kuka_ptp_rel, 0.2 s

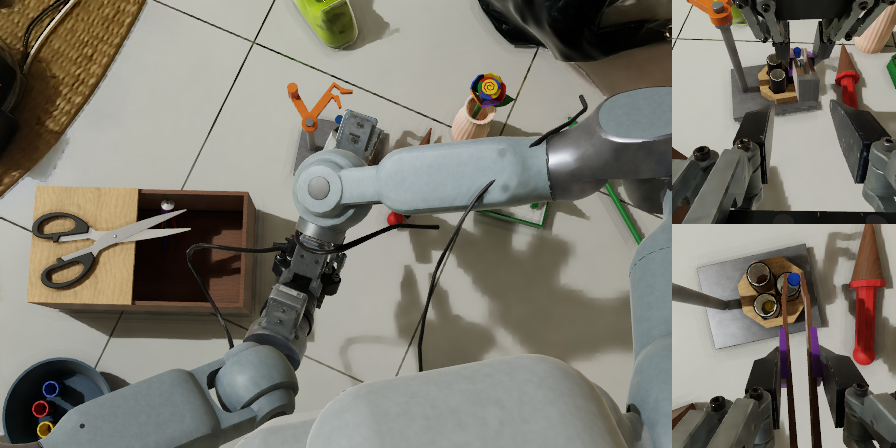R joints -6 73 -72 88 136 25 73, 402 -20 130, 25 -14 -96, -49 -87 0, 25. L joints 51 -42 52 -112 -44 3 -42, 327 27 181, 70 -41 -59, -50 -87 0, 36. Camera 115 53 1435, 16 -3 -99, -17 -99 0

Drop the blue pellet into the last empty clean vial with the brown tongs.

R: PTP_REL {A1 -0.19, A2 1.05, A3 -1.23, A4 -2.05, A5 1.01, A6 0.17, A7 -1.95}
R: GRIP(17.8)
L: PTP_REL {A1 -0.88, A2 -1.93, A3 -0.37, A4 2.48, A5 -0.61, A6 0.24, A7 0.96}
L: GRIP(36.0)
